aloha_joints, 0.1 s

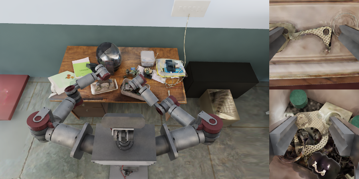R joints 164 -113 -97 -28 -11 76 35, 521 1 47, 48 8 -87, 12 -99 -2, 46. L joints 16 89 -21 -36 -58 82 -66, 551 236 18, 16 5 -98, 28 -96 0, 73. Camera -179 -34 1234, 50 -1 -87, 1 -100 2
[0.280, 1.557, -0.366, -0.637, -1.009, 1.427, -1.155, 0.88, 2.860, -1.970, -1.697, -0.493, -0.190, 1.323, 0.607, 0.55]

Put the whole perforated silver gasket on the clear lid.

[0.280, 1.554, -0.366, -0.637, -1.009, 1.430, -1.155, 0.89, 2.887, -1.985, -1.616, -0.430, -0.250, 1.294, 0.596, 0.55]
